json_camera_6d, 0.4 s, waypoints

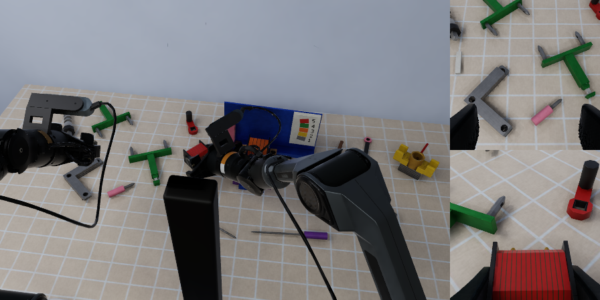R -60 11 984, -56 -15 81, 76 -48 43, 50. L -273 -9 770, 9 -5 99, 99 10 -9, 63. Camera 766, 0 -67 -74
{"right": {"position": [-0.060, 0.011, 0.984], "rotation": [-0.325, -0.865, -0.383, 0.762, -0.479, 0.435], "gripper": 0.050}, "left": {"position": [-0.273, -0.009, 0.770], "rotation": [0.092, -0.994, -0.060, 0.991, 0.098, -0.088], "gripper": 0.063}}

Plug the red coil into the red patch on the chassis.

{"right": {"position": [-0.042, -0.054, 0.924], "rotation": [-0.650, -0.625, -0.432, 0.622, -0.764, 0.169], "gripper": 0.036}, "left": {"position": [-0.273, -0.009, 0.769], "rotation": [0.094, -0.994, -0.060, 0.991, 0.099, -0.088], "gripper": 0.064}}
